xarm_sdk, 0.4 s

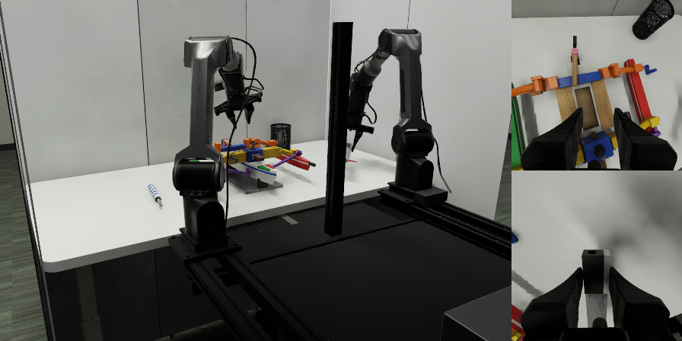R 337 -376 77, 10 10 -99, -69 -71 -14, 28. L 413 -4 188, 40 -34 -85, -24 -94 26, 35. Camera -816 626 453, 84 -46 -29, -49 -87 -1
right.set_servo_cartesian([337.2, -376.1, 76.6, -172.0, -0.3, -43.8])
right.set_gripper_position(239)
left.set_servo_cartesian([412.5, -4.0, 187.7, 163.2, -27.1, -6.8])
left.set_gripper_position(296)

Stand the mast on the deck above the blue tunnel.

right.set_servo_cartesian([366.4, -250.6, 152.1, -154.7, 3.6, -44.4])
right.set_gripper_position(0)
left.set_servo_cartesian([322.0, -41.1, 266.9, 138.5, -18.9, -5.9])
left.set_gripper_position(303)
